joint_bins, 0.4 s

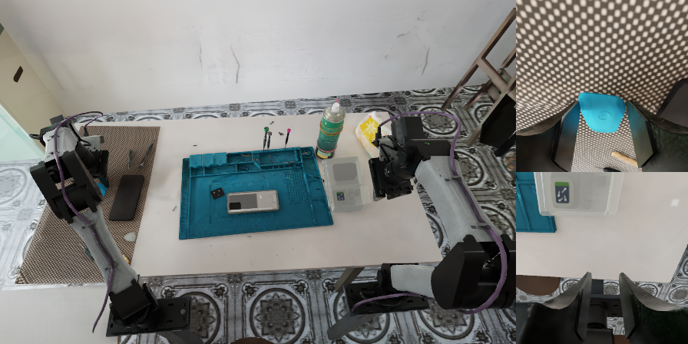R joints -4 70 61 -62 -2 -5, 227 -323 161, 32 1 -95, 4 -100 0, 33. L joints 27 142 120 -61 4 26, 422 531 16, 14 0 -99, 1 -100 1, 55. Camera -172 34 906, 56 -3 -83, -8 -100 -1

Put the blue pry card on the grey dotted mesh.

128 128 128 128 128 128 98 129 108 123 123 134 128 215
